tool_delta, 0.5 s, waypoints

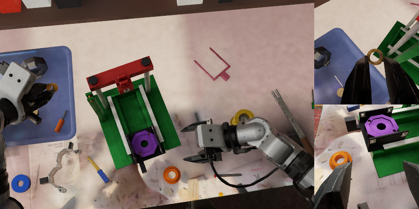R 69 825 136, -84 55 -6, -9 -2 100, 60. L -231 703 232, 45 66 60, 83 -6 -55, 17. Camera 899, 0 96 27, 100 0 0

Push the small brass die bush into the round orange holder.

R517471439460539516499 L551594450463552537483
